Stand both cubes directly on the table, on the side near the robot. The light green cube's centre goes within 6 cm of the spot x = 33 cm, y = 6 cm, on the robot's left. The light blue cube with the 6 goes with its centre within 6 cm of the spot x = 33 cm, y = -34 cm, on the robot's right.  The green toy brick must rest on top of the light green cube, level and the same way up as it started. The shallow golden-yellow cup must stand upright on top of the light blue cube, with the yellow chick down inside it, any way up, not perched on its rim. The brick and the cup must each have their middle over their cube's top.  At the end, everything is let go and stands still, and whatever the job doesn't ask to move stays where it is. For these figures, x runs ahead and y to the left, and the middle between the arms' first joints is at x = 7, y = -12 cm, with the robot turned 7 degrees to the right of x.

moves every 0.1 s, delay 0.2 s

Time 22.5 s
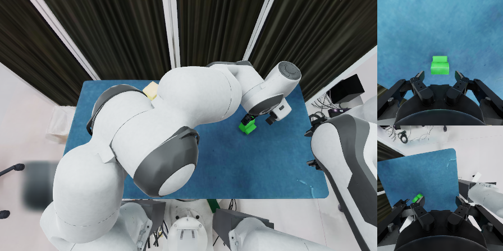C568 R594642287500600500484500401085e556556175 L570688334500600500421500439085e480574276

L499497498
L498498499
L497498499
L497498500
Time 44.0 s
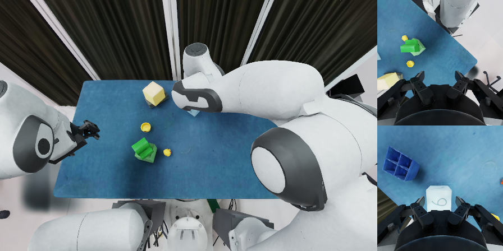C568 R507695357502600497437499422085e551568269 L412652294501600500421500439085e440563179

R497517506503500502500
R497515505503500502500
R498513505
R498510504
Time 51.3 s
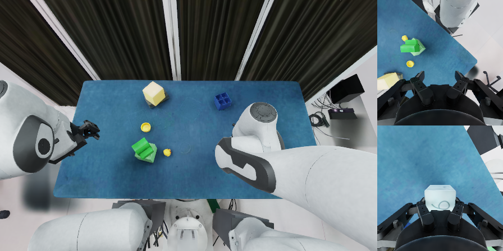C568 R549692301500600498437498422065e559546223 L412652294500600500421500439085e440563179

R518507476
R513503483
R508505490
R505506494
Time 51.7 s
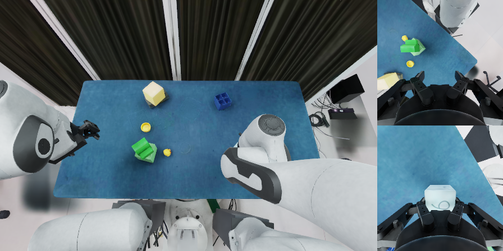C568 R555695294500600498437499422065e560546220 L412652294500600500421500439085e440563179

R504508496
R503510497
R503512497
R502513498
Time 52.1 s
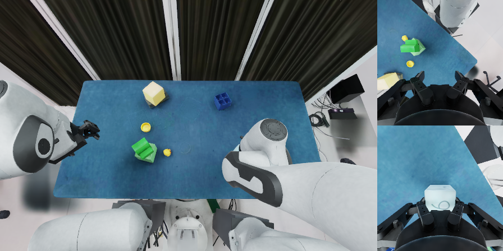C568 R556696293500600500437500422065e560546220 L412652294500600500421500439085e440563179

R502514498
R502512498
R502509498
R502506498
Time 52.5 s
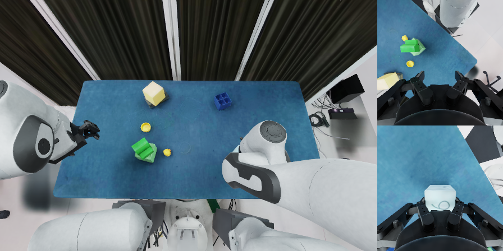C568 R556698292500600500437500423065e560546223 L412652294500600500421500439085e440563179

R502504499
R502503499
R502503499
R502503499
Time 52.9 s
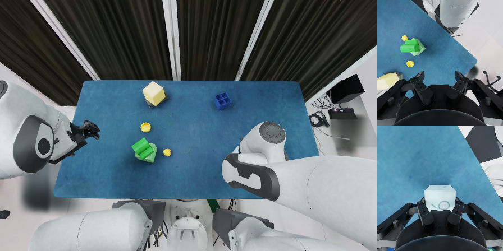C568 R556699292500600500437500423065e560546225 L412652294500600500421500439085e440563179

R502503499
R501502499
hold
hold
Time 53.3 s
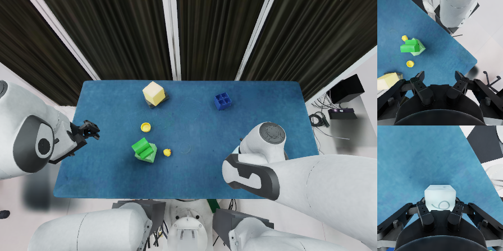C568 R556700292500600500437500422065e560546225 L412652294500600500421500439085e440563179

hold
hold
R500499500500500500520
R500499500500500500520
R500499500500500500520
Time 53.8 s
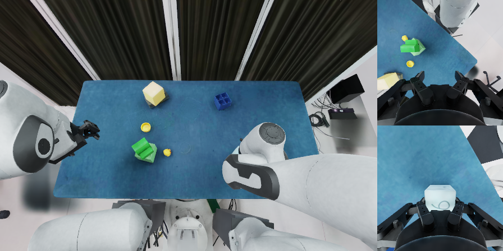C568 R556700292500600500438500422065e560546226 L412652294500600500421500439085e440563179

R500499500500500500513
R500475500
R500450500
R486435504
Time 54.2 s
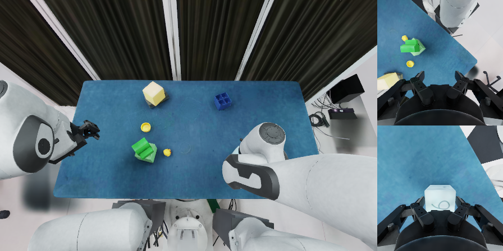C568 R556700292500600500437500422085e560546224 L412652294500600500421500439085e440563179

R470426510
R457437512
R449452511
R447467509
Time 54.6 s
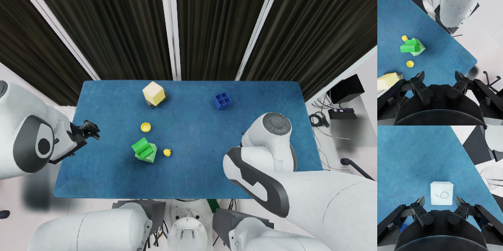C568 R554686295501600500438501422085e559546210 L412652294500600500421500439085e440563179

R460481505497502501500
R459486506497502501500
R457488508496502502500
R450488511496502502500
